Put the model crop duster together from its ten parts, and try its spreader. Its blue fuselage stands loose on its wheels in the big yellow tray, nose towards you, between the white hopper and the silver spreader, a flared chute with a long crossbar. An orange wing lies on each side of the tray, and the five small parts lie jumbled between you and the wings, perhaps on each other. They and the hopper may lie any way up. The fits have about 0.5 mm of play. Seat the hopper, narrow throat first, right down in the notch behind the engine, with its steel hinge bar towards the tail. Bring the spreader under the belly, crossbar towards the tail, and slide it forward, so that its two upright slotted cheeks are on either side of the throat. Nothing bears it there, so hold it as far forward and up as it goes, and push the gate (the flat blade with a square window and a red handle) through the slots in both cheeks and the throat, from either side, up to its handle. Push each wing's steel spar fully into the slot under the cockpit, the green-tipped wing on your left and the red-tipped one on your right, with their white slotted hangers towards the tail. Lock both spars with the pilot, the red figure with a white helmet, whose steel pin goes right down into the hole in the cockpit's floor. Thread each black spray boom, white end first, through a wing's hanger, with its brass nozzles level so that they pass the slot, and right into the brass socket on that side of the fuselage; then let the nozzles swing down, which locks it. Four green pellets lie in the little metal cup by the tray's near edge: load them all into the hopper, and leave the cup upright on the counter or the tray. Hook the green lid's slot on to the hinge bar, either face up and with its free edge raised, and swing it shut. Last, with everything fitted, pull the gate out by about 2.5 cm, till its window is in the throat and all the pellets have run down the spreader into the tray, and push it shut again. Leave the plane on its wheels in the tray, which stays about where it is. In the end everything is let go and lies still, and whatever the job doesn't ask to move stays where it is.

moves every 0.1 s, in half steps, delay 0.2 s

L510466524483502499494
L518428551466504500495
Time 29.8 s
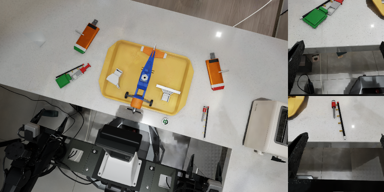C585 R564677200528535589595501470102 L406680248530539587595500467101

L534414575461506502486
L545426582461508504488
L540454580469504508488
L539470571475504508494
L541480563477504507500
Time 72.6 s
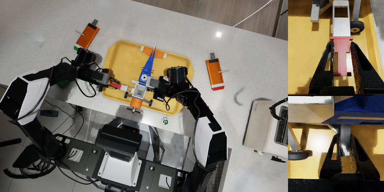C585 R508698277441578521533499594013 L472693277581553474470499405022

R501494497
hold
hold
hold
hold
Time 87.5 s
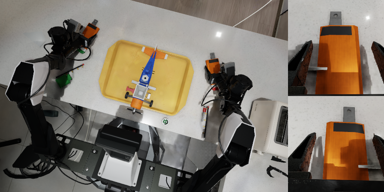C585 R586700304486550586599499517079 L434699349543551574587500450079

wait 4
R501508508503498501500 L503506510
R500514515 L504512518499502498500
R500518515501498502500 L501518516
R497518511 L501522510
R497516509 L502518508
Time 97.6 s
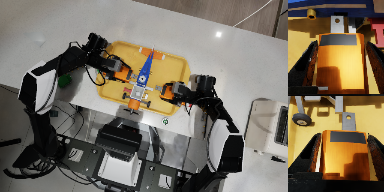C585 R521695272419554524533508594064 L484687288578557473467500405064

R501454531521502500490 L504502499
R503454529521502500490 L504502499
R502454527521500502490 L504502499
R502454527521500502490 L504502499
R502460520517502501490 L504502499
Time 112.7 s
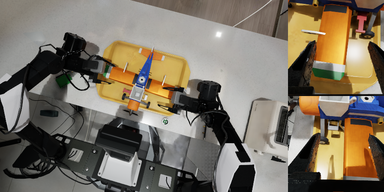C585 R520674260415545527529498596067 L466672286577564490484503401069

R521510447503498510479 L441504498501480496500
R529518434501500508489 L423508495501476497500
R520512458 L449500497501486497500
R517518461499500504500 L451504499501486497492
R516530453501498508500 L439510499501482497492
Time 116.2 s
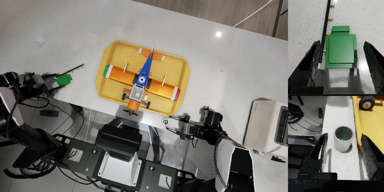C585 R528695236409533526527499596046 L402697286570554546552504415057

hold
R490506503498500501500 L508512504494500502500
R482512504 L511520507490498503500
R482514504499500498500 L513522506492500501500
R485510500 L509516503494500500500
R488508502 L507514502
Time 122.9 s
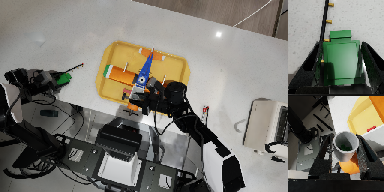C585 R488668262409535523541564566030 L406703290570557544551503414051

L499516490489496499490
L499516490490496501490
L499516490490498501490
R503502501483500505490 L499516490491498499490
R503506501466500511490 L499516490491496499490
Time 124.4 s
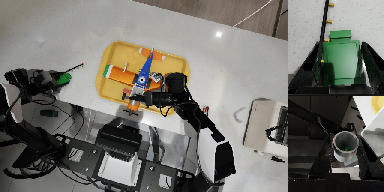C585 R488669262402520502520597513030 L406703290570557544551504414051

R504508507477500505490 L499516490489496499490
R504508505475500506490 L499516490489496499490
R504508507475500506490 L499516490491496499490
R504508507477502507490 L499516490491496499490
R502506508477502507490 L499518490492496501490
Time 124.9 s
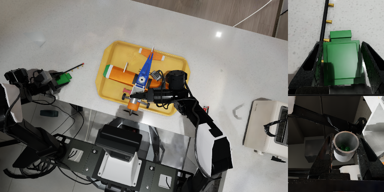C585 R488668263401513498513599491030 L406703290570557544551503414051

R504506505479500507490 L499518490490496501490
R504510505477500505490 L499516490489496499490
R504512505477500505490 L499516490489498499490
R504508505478500505490 L499516490491498499490
R504508505477500505490 L499516490491496499490
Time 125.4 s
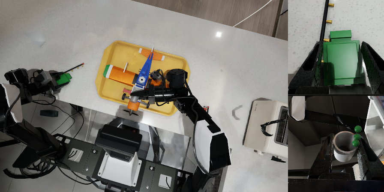C585 R489668264400506496507596473030 L406703290570557544551503414051

R504508505477500507490 L499516490491496499490
R504510505479500507490 L499518490491496499490
R503510503486502502490 L499518490491496499490
R503510503 L499516490489496499490
R503508501 L499516490489496499490
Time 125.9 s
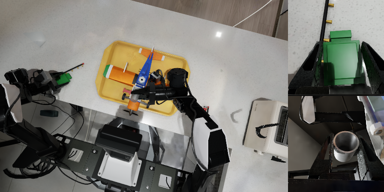C585 R489668265400499495502590457030 L406703290570556544551504414051

R503506501 L499516490490498501490
R503506501 L499518490492498501490
R503506501 L499516490491496499490
R503504501 L499516490491496499490
L497518490489496499490
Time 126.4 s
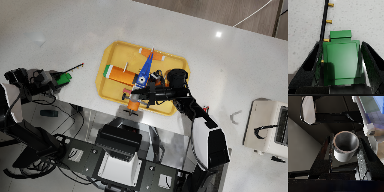C585 R489668265400499495501590457030 L406703290570557544551504414051

L499516490489496499490
L499516490491496499490
L497516490491496499490
L499518490491496499490
L499516490491496499490
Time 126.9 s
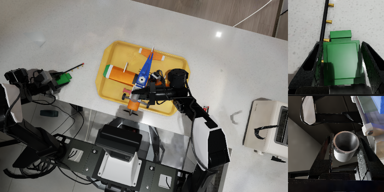C585 R489668265400499495501590457030 L406703290570557544551503414051

R497498499521500493490 L497516490490496501490
R494496495540500487490 L497518490490496501490
R494498494541500485490 L499516490489496499490
R493498492539500485490 L499516490491496499490
R493498490541500485490 L497516490491496499490
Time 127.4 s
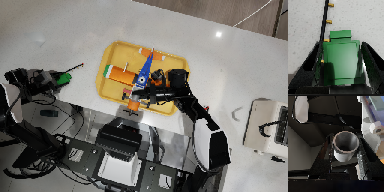C585 R489670264400510498510598481030 L406703290570557544551503414051

R494496489544498486490 L499518490492496501490
R494492489544498486490 L499516490492498501490
R494490489544498486490 L497516490489498499490
R494484489558498484490 L497516490489496499490
R493480490569500480490 L499516490491496499490
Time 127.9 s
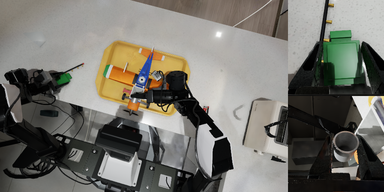C585 R489671263403523504524596516030 L406703290570557544551504414051

R498470486573500479490 L499518490491496499490
R500464481575498478490 L497518490492496501490
R532454462569492485490 L497516490489496499490
R562448443562486489490 L499516490489496499490
R584478440553488489490 L499516490492496501490
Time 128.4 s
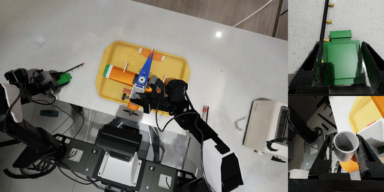C585 R490668260409535521539562568030 L406703290570557544551503414051

R590508440549490491490 L497518490492496501490
R586542441543490490490 L499518490491496499490
R582556442539490492490 L497516490489496499490
R572574450533492492490 L497516490489496499490
R566586456527494493490 L497516490490496501490
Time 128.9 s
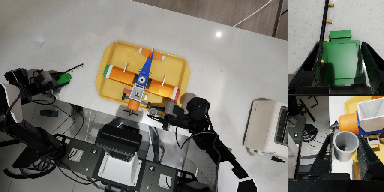C585 R510673245409533524532521592030 L406703290570556544551503414051

R553598462520494496490 L497518490492496501490
R545610469513496496490 L499516490492496501490
R525584479 L499518490492496501490
R510556491 L499516490489496499490
R499534498 L497516490489496499490
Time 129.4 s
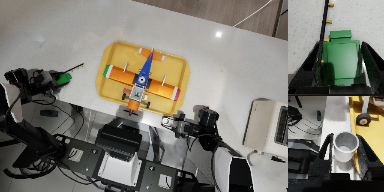C585 R523695237410533526528500596030 L406703290570556544551504414051

R497530499 L497516490489496499490
R497518497 L497516490492496501490
R497508497 L497518490492496501490
L499518490492496501490
L499516490489496499490
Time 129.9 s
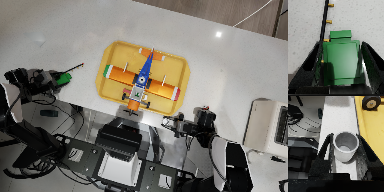C585 R523699237409533526528500596030 L406703290570557544551503414051

L497516490489496499490
L497516490492496501490
L497518490492496501490
L499518490491496499490
L497516490489496499490
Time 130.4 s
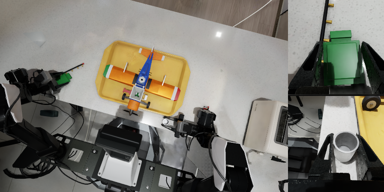C585 R523699237409532526528500596030 L406703290570557544551503414051

L497516490489496499490
L497516490491496499490
L499518490492496501490
L497518490492496501490
R500502500500500500514 L497516490489496499490
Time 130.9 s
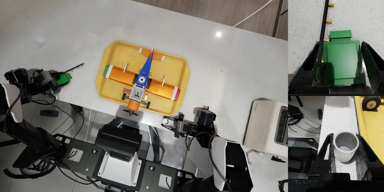C585 R523699237409532526528500596030 L406703290570556544551503414051

R501500502500500500514 L497516490489496499490
R531480492502500499511 L497516490490496501490
R563454486 L497518490492496501490
R553458502 L497516490492496501490
R526476510 L497516490492496501490
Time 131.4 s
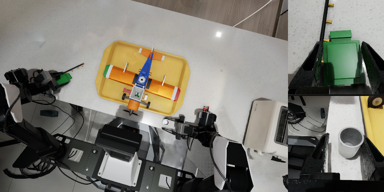C585 R527698233409533524525500597043 L406703290570557544551503414051

R507488508 L497518490489496499490
R502492506 L499518490489496499490
R502492506 L499516490492496501490
R501492504 L497516490492496501490
R501492504 L497516490490496501490
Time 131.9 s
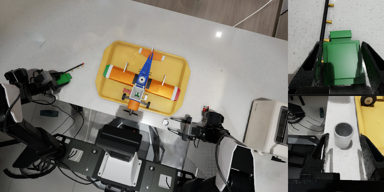C585 R530696234409533525527501596043 L406703290570557544551503414051

R503494503 L497518490489496499490
R503496503 L497516490491496499490
L497516490492496501490
L497518490492496501490
L497518490491496499490
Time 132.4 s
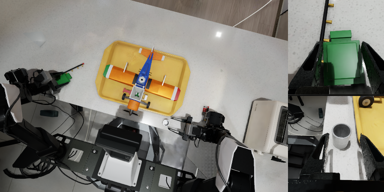C585 R531695235409533526528500596043 L406703290570557544551503414051

L497516490489496499490
R534496527479508488500 L499506496490496501490
R569492552459516475500 L501496502492496501490
R585482561450522470494 L507498489494498500490
R580480552446524469494 L512500479
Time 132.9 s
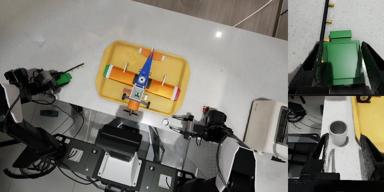C585 R537694239414544525533512594043 L406703290569558543552501415051

R560488544447526471491 L518500471
R544498540447526473494 L522500470
R539502536449528470494 L514500479
R538500534450532470500 L509500489
R539494530456538468495 L505500494
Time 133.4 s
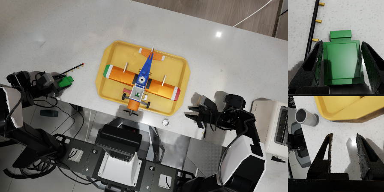C585 R553692249436575514563541566030 L409703286569559543553500415051

R540490527460540467500 L505498494
R541484523466542465500 L505500494
R542482520470546464500 L505498494
R539498511470546464494 L503500497
R538516501470544464494
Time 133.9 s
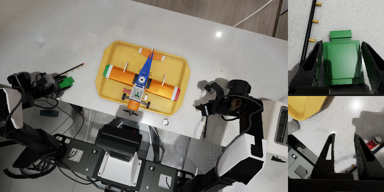C585 R565688254467594504593532518026 L409703286569559543553500415051

R534544489467542462500
R534560481465542463500
R515558487476524478500
R502550493489506493500
R497530497
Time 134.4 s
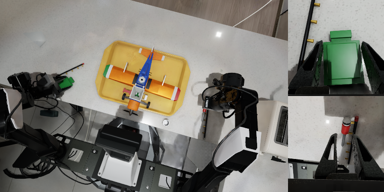C585 R574695252496599487597501476020 L410703285569558542552500415051

R497512497
R497504499
R497504499
R497502499
hold
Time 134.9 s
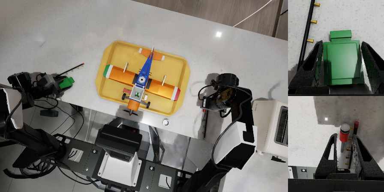C585 R574699251496599485597501476020 L410703285569558542552500415051

hold
hold
hold
hold
L500500500500500500514
L500500500500500500507
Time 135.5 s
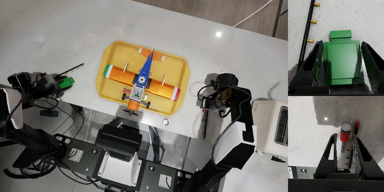C585 R574699251496599485597500476020 L410703285569558542552500415051

R501512496 L497506499494494500505
R503520491502498499500 L493506504494492500500
R504520486 L492510502492492501500
R503514489 L494510502494494502500
R505512494 L494510502497496503500
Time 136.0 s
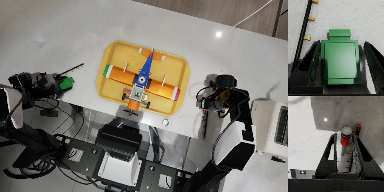C585 R573702250496599486597500477020 L410703285569559542555494417057

R503514497 L494510500497496503500
R503516497 L493510498494496502500
R503516495 L493510498494496502500
R503514495 L493510498497496503500
R503512495498500501480 L493510498497496503460
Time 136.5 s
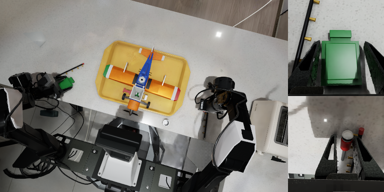C585 R573704250497599487597500477020 L410703285569559542555495417057

R503512495496500501480 L493510498494496502460
R503512495496500501486 L495508497494498500460
R503512495496500501487 L495508497494498502460
R503512495496500501487 L494510495494496502460
R503512495 L495510497496496501490
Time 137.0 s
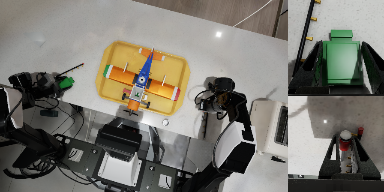C585 R573704250497599488597500478015 L410704285569559542555495417051

R503512495 L495510497
R503512495 L494510495
R503512495 L494510495494496502490
R503512495 L494510495494496502490
R503512497 L495508497494496502490
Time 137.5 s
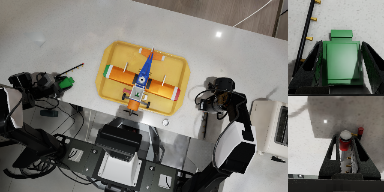C585 R573704250497599488597501478015 L410704285569559543556495417051

R503512495 L495508497494496502490
R503512495 L494510495494496502490
R503512495 L494510495494496502490
R503512495 L494510495494498502490
R503512495 L495510497494498502490
R503512495 L495508497494496500490
R503512495 L495508497494496502490
R503512495 L495510497496496501490
R497466499498498501490 L494510495496496501490
R492422501501498504490 L494510495494496502490
